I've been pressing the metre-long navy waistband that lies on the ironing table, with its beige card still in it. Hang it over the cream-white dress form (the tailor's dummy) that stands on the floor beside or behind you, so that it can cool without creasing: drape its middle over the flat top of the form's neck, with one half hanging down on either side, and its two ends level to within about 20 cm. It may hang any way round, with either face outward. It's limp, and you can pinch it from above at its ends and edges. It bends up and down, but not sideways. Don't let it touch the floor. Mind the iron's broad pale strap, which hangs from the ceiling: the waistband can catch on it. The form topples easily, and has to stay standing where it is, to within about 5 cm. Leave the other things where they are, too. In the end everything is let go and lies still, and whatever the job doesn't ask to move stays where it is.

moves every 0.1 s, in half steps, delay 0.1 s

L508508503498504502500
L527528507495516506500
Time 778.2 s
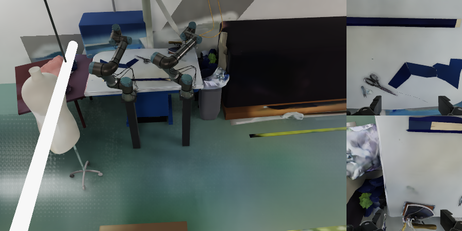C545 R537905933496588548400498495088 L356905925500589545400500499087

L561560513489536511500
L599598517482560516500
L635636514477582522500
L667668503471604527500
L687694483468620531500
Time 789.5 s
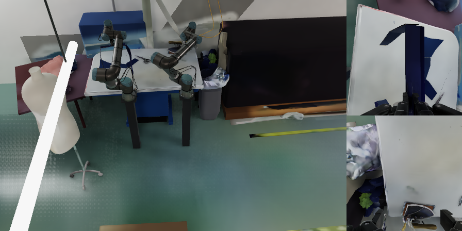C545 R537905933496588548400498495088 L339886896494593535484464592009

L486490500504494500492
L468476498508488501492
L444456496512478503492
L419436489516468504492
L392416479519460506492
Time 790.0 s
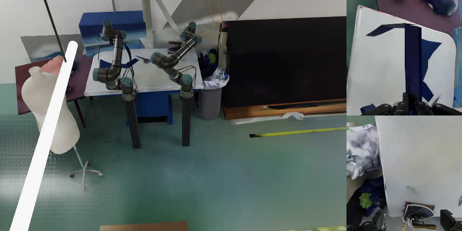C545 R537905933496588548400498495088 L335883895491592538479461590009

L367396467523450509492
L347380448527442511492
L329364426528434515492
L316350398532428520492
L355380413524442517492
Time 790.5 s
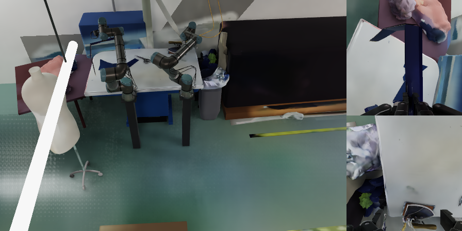C545 R537905933496588548400498495088 L313866889474585546458448574009

L352372388524438519492
L351362362524432523492
L343342323525424527492
L376372351520438522492
L382360319519432526492
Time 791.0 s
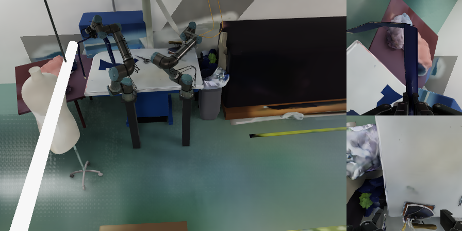C545 R537905933496588548400498495088 L292847872452576544444435551009

L393352292517428530492
L421382328511442523492
L429368296511434527492
L446358270510430531492
L463386313507444525492
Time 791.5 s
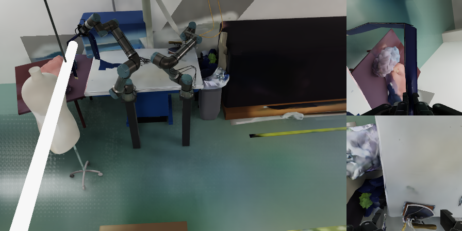C545 R537905933496588548400498495088 L276825841428564527441423523009

L479374284507436529492
L501366267504432533492
L506394311503444527492
L526384294501440528492
L547380288499438528492
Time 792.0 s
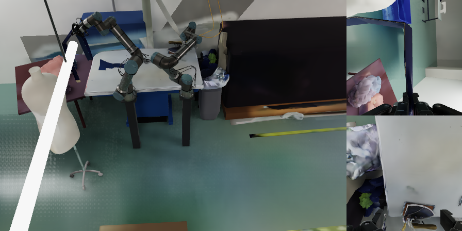C545 R537905933496588548400498495088 L274808812415552506448415504009

L568374274497432530492
L559400324495446524492
L572402329495448522492
L581408342494450521492
L588412349494452519492
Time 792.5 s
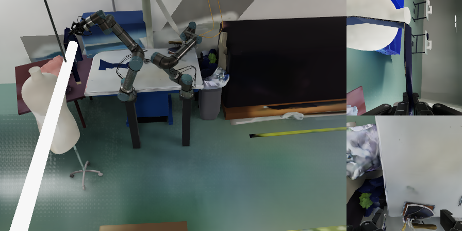C545 R537905933496588548400498495088 L283790781411539476462408490009

L588418363494454519492
L579432388494462515492
L562450419495472511492
L540468448497482508492
L524482471498488504492
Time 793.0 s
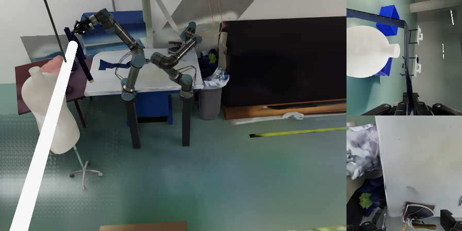C545 R537905933496588548400498495088 L294780764414531458472405486009

L512492485500494502492
L505496493
L502498496
hold
hold
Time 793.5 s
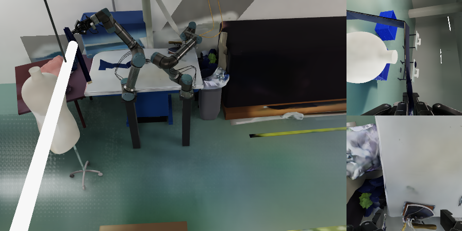C545 R537905933496588548400498495088 L296778761416529455474404486009

hold
hold
hold
hold
hold
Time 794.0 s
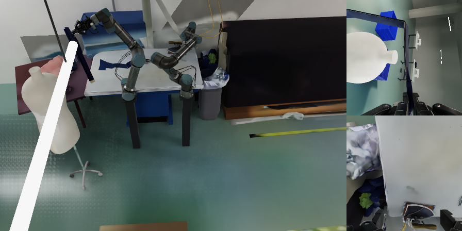C545 R537905933496588548400498495088 L296778761416530455474404486009

hold
hold
hold
hold
hold
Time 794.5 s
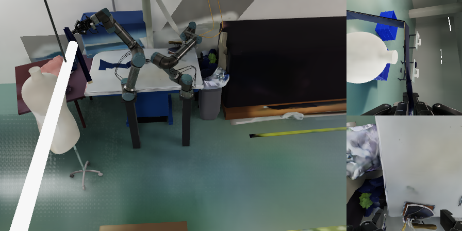C545 R537905933496588548400498495088 L296778761416530455474404486009

hold
hold
hold
hold
hold
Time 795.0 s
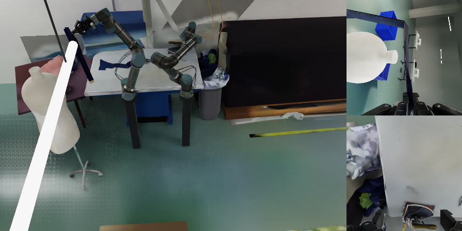C545 R537905933496588548400498495088 L296778761416529455474404486009

hold
hold
hold
hold
hold
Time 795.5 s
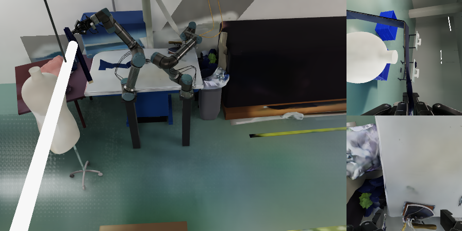C545 R537905933496588548400498495088 L296778761416529455474404486009

hold
hold
hold
hold
hold
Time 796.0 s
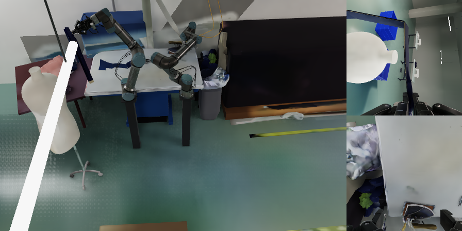C545 R537905933496588548400498495088 L296778761416529455474404486009

hold
hold
hold
hold
hold
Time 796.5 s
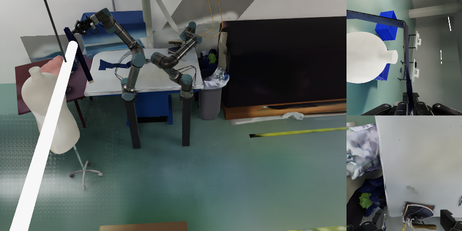C545 R537905933496588548400498495088 L296778761416529455474404486009

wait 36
L483502492500498498492
L437510471503494494492
L373524435505490489492
L303548389508482483492
L326544399508484485492
L289574359510480483492
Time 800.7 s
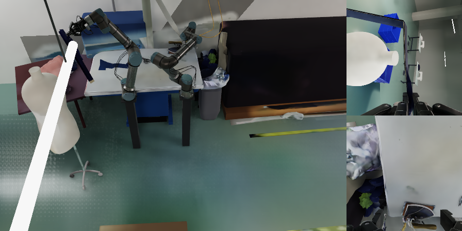C545 R537905933496588548400498495088 L283781755419534452471406483009

L344562389510486487492
L312596347512482483492
L359578379510486487492
L333612340512482485492
L328640315514480483492
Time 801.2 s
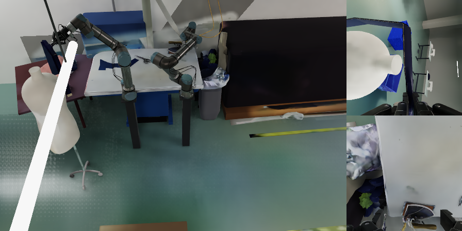C545 R537905933496588548400498495088 L254793734427544447464410475009

L363618347512484487492
L375626345512484487492
L408604375509488491492
L438576410505492493492
L462548443502494496492
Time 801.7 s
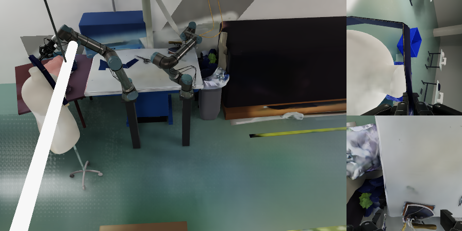C545 R537905933496588548400498495088 L234811711435551444461414467009

L479526469
L490512485
L495506491
L498502496
hold
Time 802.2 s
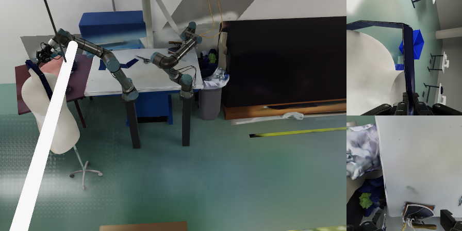C545 R537905933496588548400498495088 L232814708436552444461415466009

hold
hold
hold
L500500500500500500514
L500500500500500500514
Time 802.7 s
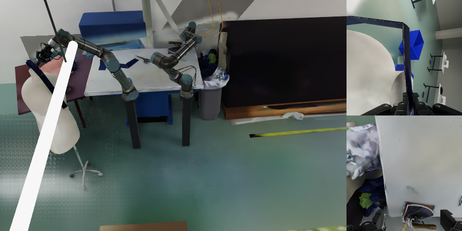C545 R537905933496588548400498495088 L232814707436552443461415466009

L500500500500500500514
L500500500500500500514
L500500500500500500508
hold
hold
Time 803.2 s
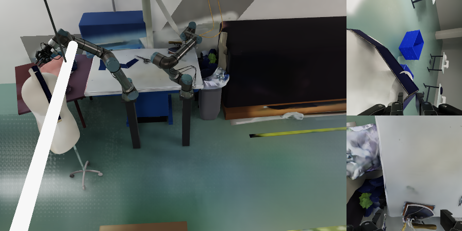C545 R537905933496588548400498495088 L232814707436552443461415466023

hold
hold
hold
hold
hold
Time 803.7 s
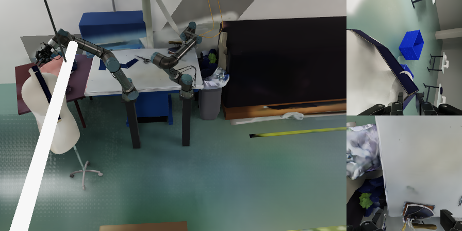C545 R537905933496588548400498495088 L232814707436552443461415466023

L507494507500500500507
L515486514500500500507
L522480521500500500507
L527474525500500500507
L527474525
L527470525500500500540
